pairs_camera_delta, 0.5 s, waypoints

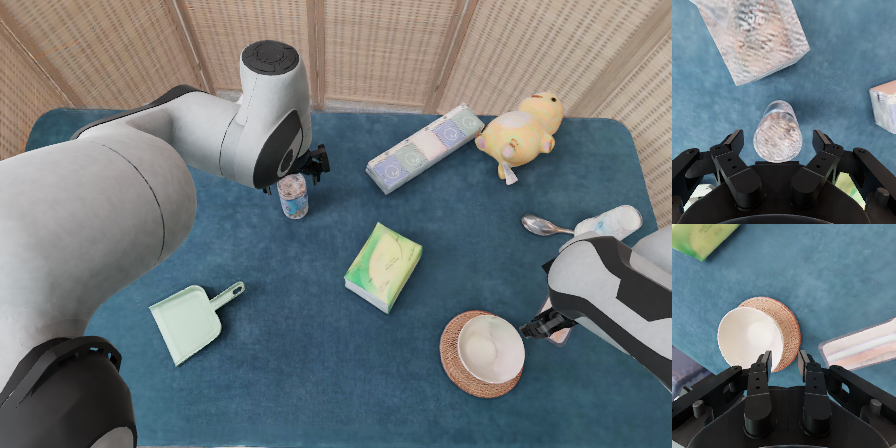R 343 171 721, -23 47 85, 84 -33 42, 32. L -85 -76 813, -2 39 92, 97 -22 11, 82. Camera 838, 1 -37 -93

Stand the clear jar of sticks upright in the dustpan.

R: position x=+0 y=+0 z=+0 rotation rx=+0.0 ry=+0.0 rz=-0.1 grip=-1 | L: position x=+0 y=+6 z=+22 rotation rx=+1.1 ry=+0.2 rz=-0.3 grip=-4
